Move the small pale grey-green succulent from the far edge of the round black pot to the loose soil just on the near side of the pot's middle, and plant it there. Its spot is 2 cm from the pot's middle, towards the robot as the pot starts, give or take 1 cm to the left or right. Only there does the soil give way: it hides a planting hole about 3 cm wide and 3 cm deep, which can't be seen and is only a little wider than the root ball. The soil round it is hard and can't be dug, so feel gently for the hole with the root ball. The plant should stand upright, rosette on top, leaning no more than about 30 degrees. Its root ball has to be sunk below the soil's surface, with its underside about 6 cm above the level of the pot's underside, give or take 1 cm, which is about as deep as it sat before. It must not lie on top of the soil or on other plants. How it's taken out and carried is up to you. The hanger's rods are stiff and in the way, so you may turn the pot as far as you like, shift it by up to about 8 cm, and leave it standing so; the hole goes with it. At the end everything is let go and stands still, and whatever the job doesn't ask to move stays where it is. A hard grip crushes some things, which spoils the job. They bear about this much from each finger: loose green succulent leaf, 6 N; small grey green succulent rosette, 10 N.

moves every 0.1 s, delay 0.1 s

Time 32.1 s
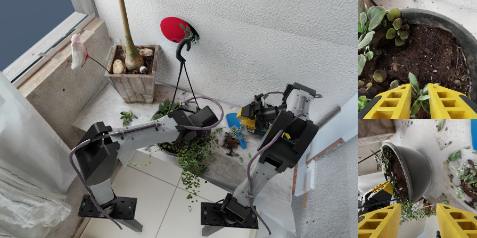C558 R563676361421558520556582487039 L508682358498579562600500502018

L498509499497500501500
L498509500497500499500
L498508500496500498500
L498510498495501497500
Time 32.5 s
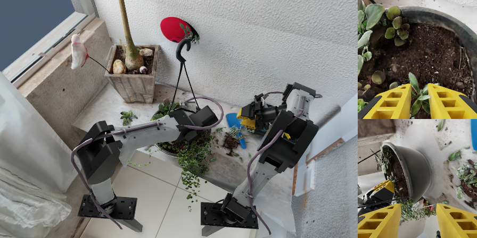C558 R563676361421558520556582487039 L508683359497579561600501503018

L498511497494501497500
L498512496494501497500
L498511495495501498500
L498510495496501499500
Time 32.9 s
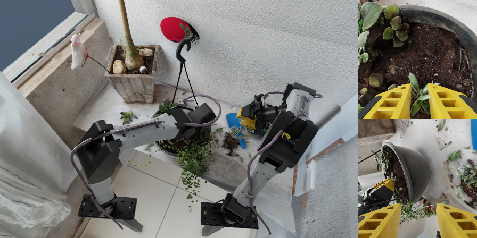C558 R563676361421558520556582487039 L508684360500581559600497504018

L498509494497501500500
L498509494497501500500
L498509494497501500500
L498509494497501500500
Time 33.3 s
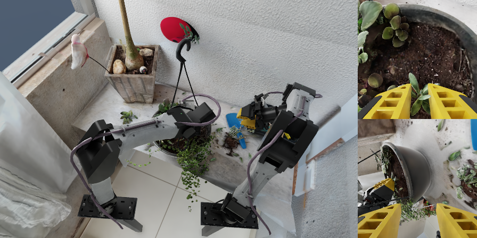C558 R563676361421558520556582487039 L508685360501581558600497504018

L498506495
L498504496
L498501497
L498500498
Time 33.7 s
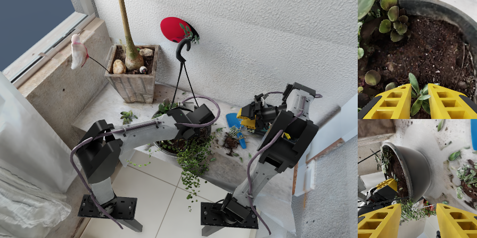C558 R563676361421558520556582487039 L508687359501583556600497503018

L499498499
L499497500
L499497500
L499497500
L499497500
L499497500
L499498500
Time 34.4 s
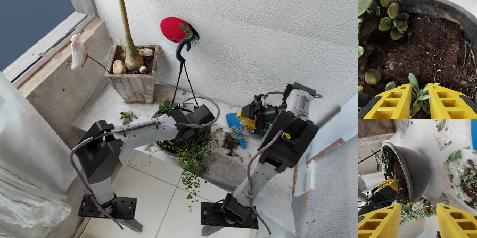C558 R563676361421558520556582487039 L508687359501583556600497503018

hold
hold
hold
hold
L499500500500500500512
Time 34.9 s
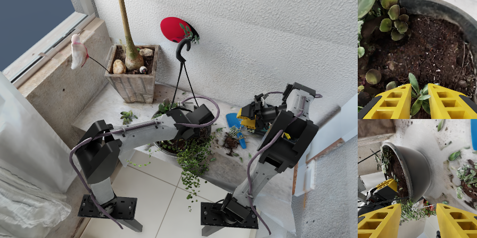C558 R563676361421558520556582487039 L508687359501583556600497503018

L500500500500500500512
L500500500500500500507
hold
hold
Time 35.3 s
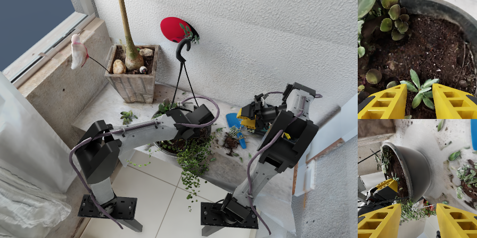C558 R563676361421558520556582487039 L508687359501583556600497503029

hold
L500495496503500500500
L500489492505500501500
L500484483509500501500
L502482475511500502500
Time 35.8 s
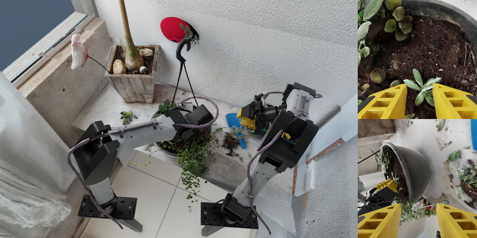C558 R563676361421558520556582487039 L507685358501581558600497503029

L503488469511500503500
L503493469510499503500
L501497480507498503500
L501494483506498502500
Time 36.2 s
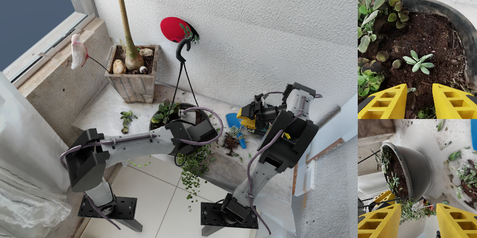C558 R563676361421558520556582487039 L508681348501576565600500499029

L501490484506498501500
L503488482506499501500
L503490488505499500500
L504483488505499499500
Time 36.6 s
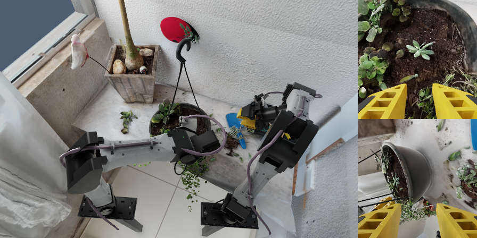C558 R563676361421558520556582487039 L507680343498574568600503499029

L505475485505500500500
L509475489505501498500
L512478496505500494500
L508486500504499495500
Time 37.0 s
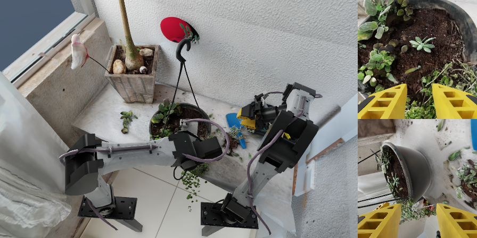C558 R563676361421558520556582487039 L506676338496572569600507499029

L508490500503499497500
L508490499503500497500
L508491499502500497500
L506494499
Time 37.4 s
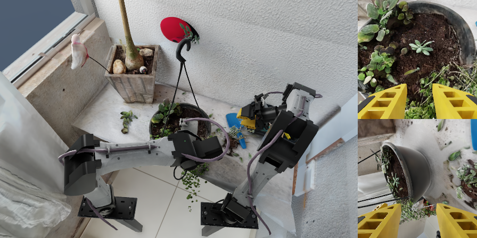C558 R563676361421558520556582487039 L507674338497571571600505499029

L504497500
L502499500
hold
hold
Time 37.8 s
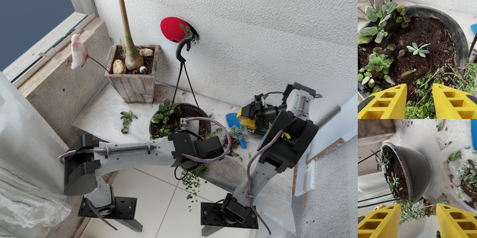C558 R563676361421558520556582487039 L508673338498570571600502500029

L501502500
L500502500
L500502500
L500503500
L500503500
L500502500
L500502500
L500502500
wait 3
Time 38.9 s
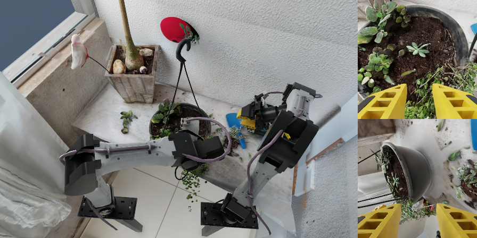C558 R563676361421558520556582487039 L509673338498570571600503500029

hold
hold
hold
hold
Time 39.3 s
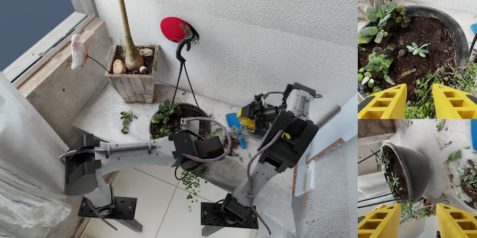C558 R563676361421558520556582487039 L509673338498570571600503500029

hold
hold
hold
hold
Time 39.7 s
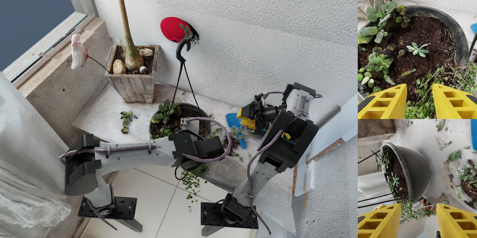C558 R563676361421558520556582487039 L509673338498570571600503500029

hold
hold
hold
hold
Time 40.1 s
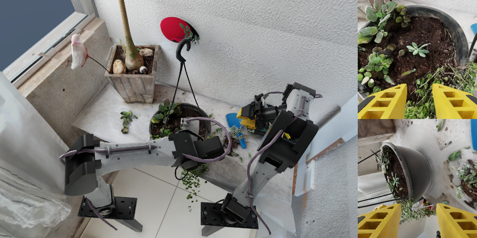C558 R563676361421558520556582487039 L509673338498570571600503500029

done
